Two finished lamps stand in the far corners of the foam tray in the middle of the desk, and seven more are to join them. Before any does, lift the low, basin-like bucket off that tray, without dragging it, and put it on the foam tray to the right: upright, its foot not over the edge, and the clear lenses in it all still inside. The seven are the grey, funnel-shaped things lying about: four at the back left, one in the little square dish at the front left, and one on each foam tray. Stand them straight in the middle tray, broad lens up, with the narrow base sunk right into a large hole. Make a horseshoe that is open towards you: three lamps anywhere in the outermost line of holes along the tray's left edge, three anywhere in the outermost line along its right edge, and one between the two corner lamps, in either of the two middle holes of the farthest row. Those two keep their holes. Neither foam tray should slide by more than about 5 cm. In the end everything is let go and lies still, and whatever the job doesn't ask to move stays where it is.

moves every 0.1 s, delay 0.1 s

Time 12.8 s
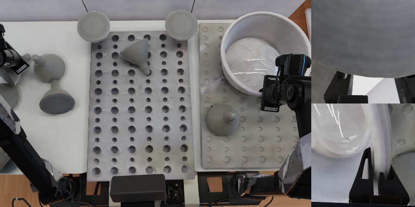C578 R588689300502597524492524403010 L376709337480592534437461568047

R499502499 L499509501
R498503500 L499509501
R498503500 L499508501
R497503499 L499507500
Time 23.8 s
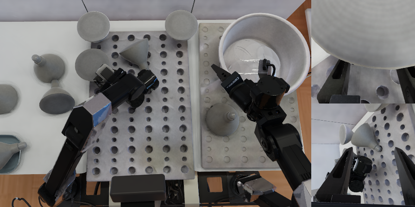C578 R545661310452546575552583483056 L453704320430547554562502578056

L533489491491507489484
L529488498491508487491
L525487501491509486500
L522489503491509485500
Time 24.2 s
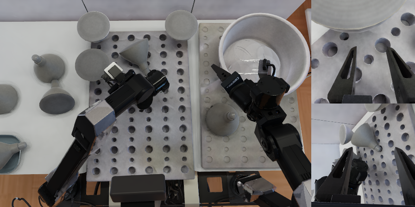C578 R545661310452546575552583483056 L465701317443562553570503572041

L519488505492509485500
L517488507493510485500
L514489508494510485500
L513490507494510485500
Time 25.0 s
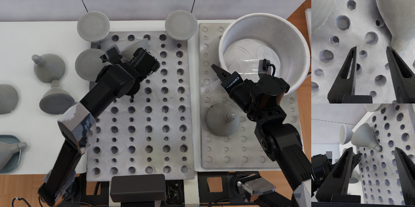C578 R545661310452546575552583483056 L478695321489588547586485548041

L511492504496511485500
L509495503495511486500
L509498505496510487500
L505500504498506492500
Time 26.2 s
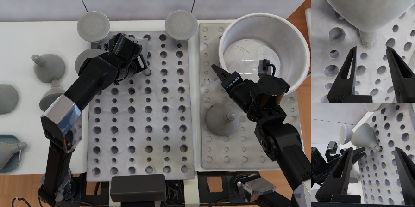C578 R545661310452546575552583483056 L488695325530588538587458527041

hold
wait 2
L500498495501506503504
L500497490503512506500
L501496486504516508500
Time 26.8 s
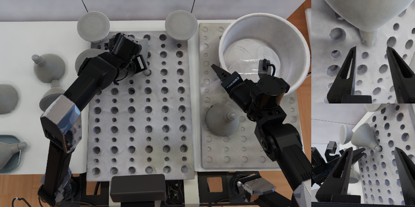C578 R545661310452546575552583483056 L487694324530588537589460522043

L502495483504517509500
L502494482504517510500
L501495484504517510500
L500496487504517510500
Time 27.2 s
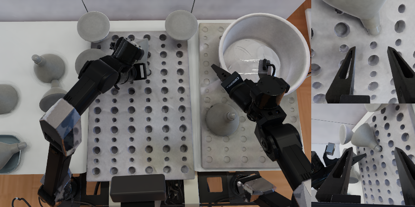C578 R545661310452546575552583483056 L487694319526590535596473498044

L499496489504517510500
L498496492504517510500
L497497494505517510500
L496499497505517510500
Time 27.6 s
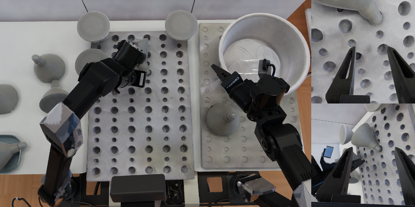C578 R545661310452546575552583483056 L486691316522591534596487473044

L495500497504517510500
L494500498504516510500
L494499500505516510500
L494499502505516511500
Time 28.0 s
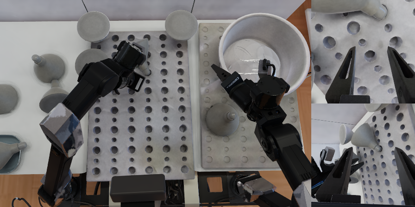C578 R545661310452546575552583483056 L483691315517592535587503451044

L493499503505516511500
L494499505505516510500
L493500505505516510500
L492500506505516510500
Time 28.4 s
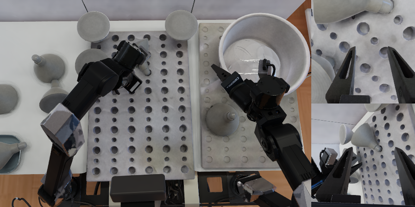C578 R545661310452546575552583483056 L480690317511592539571520432044

L491500507505515510500
L490500508505515510500
L491499508505516510500
L490501509504516510500
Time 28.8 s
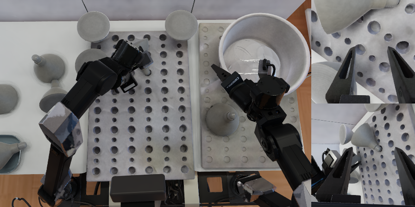C578 R545661310452546575552583483056 L477691319508590542548534419044

L491503510504515509500
L494503507503508505500
L496504505501504503500
L498504505501504503500
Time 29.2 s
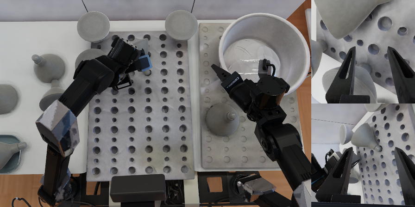C578 R545661310452546575552583483056 L475691322506589545530541414044

L498506506501504503500
L498507506501504503500
L497508505500504503500
L498508506501503503500
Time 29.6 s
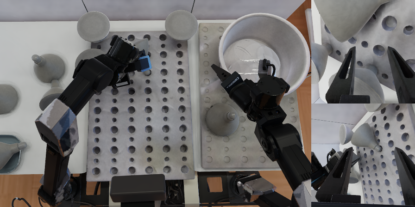C578 R545661310452546575552583483056 L474692325506588546523544413044

L499506504
L499504501
L499502499
hold
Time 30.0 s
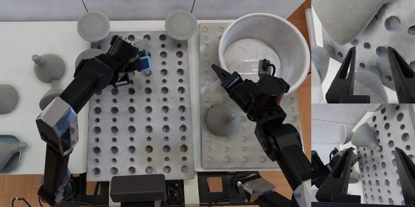C578 R545661310452546575552583483056 L474694326506588547521545413044

hold
hold
hold
L502501501501495496500
L505501502503490492500
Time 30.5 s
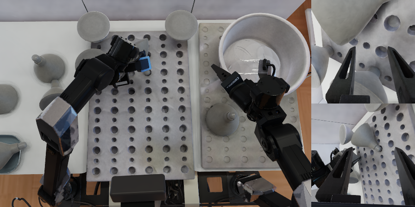C578 R545661310452546575552583483056 L474694326505588547522545413044

L507501502504487490500
L507500501505487490500
L508500500506487489500
L509501498506487489500
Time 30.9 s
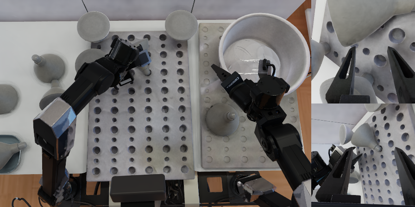C578 R545661310452546575552583483056 L475695328507584554544546423044

L509501498506487488500
L509502498505487488500
L509503498505487489500
L509502499506488489500
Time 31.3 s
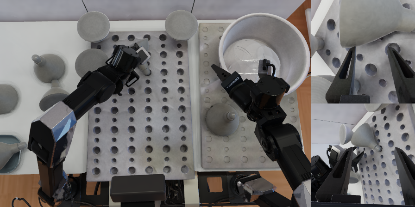C578 R545661310452546575552583483056 L478695329508577563566543439044

L509502498506488488500
L508502498506487488500
L508503498507488488500
L509504498507488488500
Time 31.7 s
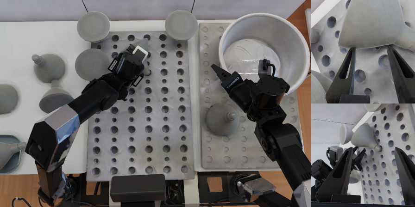C578 R545661310452546575552583483056 L480696330507569572583536458044

L507505498506488488500
L508504499506488488500
L508505500506488488500
L508505501507488488500
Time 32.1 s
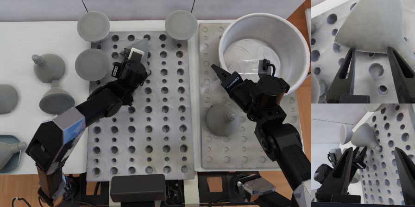C578 R545661310452546575552583483056 L482696331504560580595523478044

L508508502507489488500
L509511503506489488500
L507511504504492492500
L505511505502496496500
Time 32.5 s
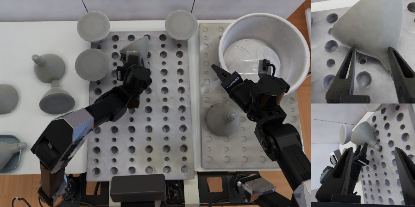C578 R545661310452546575552583483056 L484697333499550587600507497044

L503509505501497497500
L502510505500497498500
L501511505500497499500
L501513506500497499500
